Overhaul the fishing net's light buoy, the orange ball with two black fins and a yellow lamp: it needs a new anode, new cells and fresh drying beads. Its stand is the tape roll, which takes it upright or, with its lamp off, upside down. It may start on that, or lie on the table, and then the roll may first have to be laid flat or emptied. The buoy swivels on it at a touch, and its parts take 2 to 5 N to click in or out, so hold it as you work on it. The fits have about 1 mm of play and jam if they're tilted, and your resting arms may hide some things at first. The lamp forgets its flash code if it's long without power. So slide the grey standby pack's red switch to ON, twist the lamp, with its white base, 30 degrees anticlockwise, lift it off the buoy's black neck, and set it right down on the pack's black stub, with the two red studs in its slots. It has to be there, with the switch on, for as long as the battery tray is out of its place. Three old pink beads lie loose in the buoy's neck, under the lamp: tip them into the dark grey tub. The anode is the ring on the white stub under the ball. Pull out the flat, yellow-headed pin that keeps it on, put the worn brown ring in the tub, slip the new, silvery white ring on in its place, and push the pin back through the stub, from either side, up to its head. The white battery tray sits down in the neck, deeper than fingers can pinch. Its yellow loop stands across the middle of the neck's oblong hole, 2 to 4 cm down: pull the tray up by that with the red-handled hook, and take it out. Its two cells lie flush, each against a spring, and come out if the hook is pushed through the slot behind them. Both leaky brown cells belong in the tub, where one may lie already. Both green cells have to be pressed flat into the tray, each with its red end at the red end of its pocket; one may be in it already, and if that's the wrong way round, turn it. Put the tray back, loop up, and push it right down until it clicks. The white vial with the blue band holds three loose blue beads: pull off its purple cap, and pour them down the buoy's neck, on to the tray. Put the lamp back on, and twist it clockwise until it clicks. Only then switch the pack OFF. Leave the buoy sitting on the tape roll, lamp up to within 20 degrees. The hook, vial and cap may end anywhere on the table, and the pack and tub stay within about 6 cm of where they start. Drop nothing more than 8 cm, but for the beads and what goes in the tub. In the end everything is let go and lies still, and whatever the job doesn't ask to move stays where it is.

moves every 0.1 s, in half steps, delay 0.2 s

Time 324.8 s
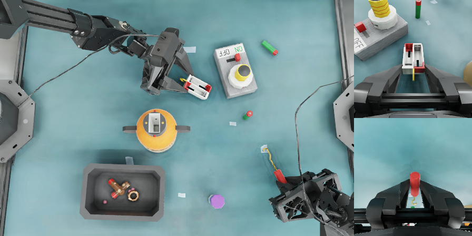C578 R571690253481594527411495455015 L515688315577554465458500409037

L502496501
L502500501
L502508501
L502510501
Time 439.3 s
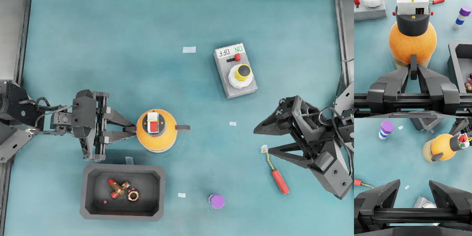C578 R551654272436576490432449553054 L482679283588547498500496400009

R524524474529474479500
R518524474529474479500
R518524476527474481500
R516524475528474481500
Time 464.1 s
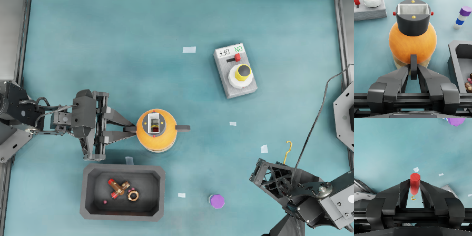C578 R559661254504598518408496540015 L482679283588547498500496400009

R522582496529490488490
R517558499521492492490
R516556501521492492490
R514558502521494492490
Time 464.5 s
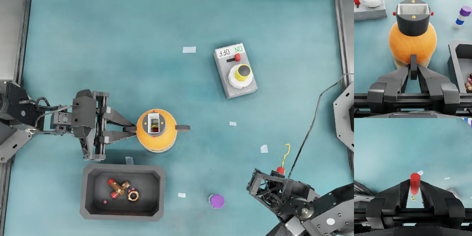C578 R562672253509595530407498536015 L482679283588547498500496400009

R516558501521494492490
R514550502519494493490
R510536503514494496490
R505530504511494497490
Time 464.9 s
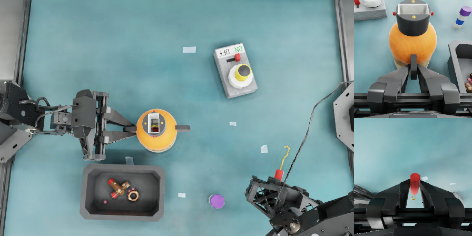C578 R564682253514591539406500534015 L482679283588547498500496400009

R501524502509496498490
R501520502506496500490
R499518502506496502490
R499518502506496502490
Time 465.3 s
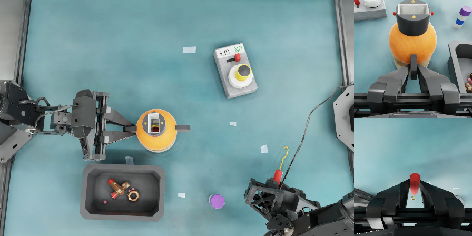C578 R565686253516590542406501533015 L482679283588547498500496400009

R501518502506496502490
R503518503506496500490
R503512503506496500490
R503506505
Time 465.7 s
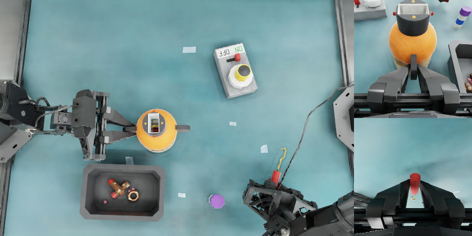C578 R565689252515589542406501533015 L482679283588547498500496400009

R501502504
R501502504
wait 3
R499506504
R497510503
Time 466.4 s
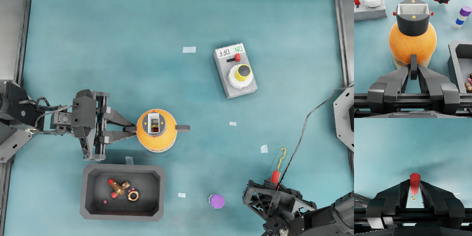C578 R565690252516589543405501532015 L482679283588547498500496400009

R499510504
R497510503
R496514505
R496512505
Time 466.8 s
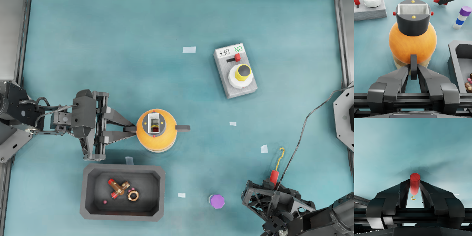C578 R565691252515588544405500531015 L482679283588547498500496400009

R497510503
R499510504
R499510504
R499510504
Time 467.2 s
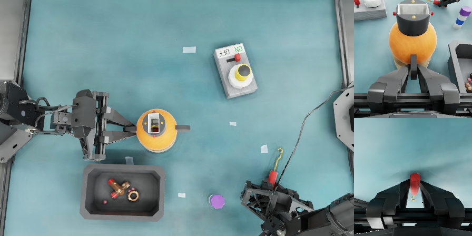C578 R564693252515588544405500531015 L482679283588547498500496400009

R500500500
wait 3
R498502501500500500527
R499500502500500500526
R499500502500500500520
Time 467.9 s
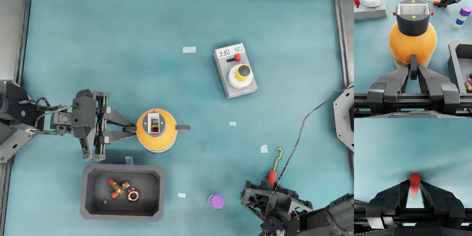C578 R564694252515588544405500531020 L482679283588547498500496400009

hold
hold
hold
hold
